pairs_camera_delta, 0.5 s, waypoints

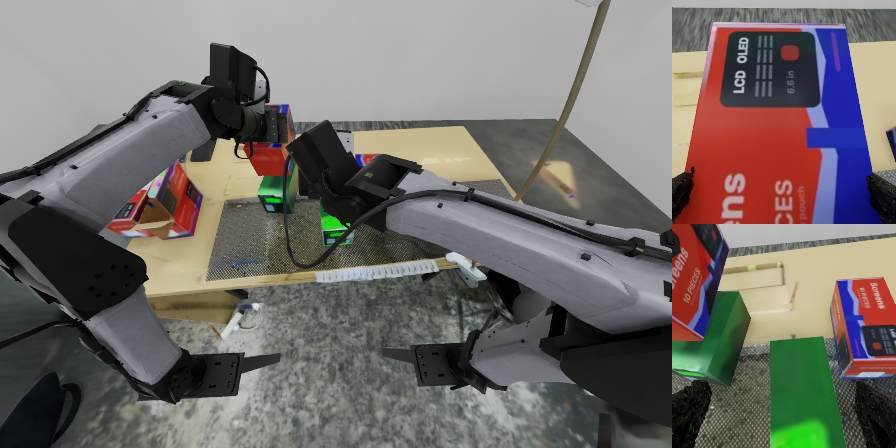R -13 -113 455, -10 -40 91, 99 3 12, 93. L -183 -249 525, 3 -31 95, 100 1 -2, 86. Camera 566, 1 -53 -85

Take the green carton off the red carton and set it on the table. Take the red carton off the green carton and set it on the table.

R: position x=+32 y=+32 z=+83 rotation rx=-0.4 ry=+6.1 rz=+4.5 grip=+1 | L: position x=+0 y=-2 z=-3 rotation rx=+0.7 ry=-0.1 rz=-0.1 grip=-16
